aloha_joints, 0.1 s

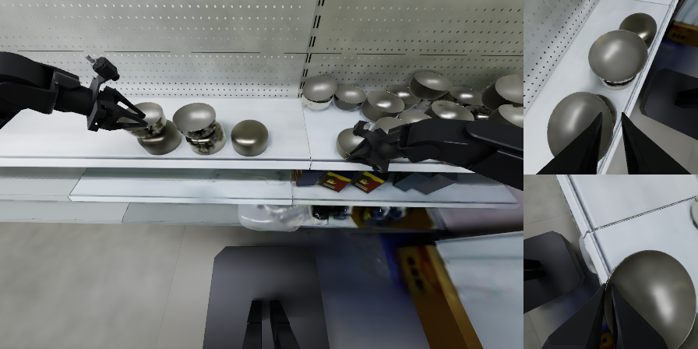R joints -47 67 68 -108 -55 21 44, 494 -251 41, 33 40 -86, 89 -43 15, 9. L joints 42 -67 -37 89 69 -52 -52, 543 338 145, 36 -52 -78, -90 -43 -13, 27. Torso joints 60. Base. Camera 217 24 428, 49 0 -87, 0 -100 0
[0.730, -1.175, -0.654, 1.553, 1.208, -0.911, -0.912, 0.27, -0.825, 1.163, 1.189, -1.888, -0.961, 0.363, 0.761, 0.09, 0.060, 0.000, 0.000, 0.000]

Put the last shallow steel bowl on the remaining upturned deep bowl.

[0.742, -1.215, -0.655, 1.591, 1.279, -0.897, -0.947, 0.28, -0.825, 1.163, 1.189, -1.888, -0.961, 0.363, 0.761, 0.00, 0.060, 0.000, 0.000, 0.001]
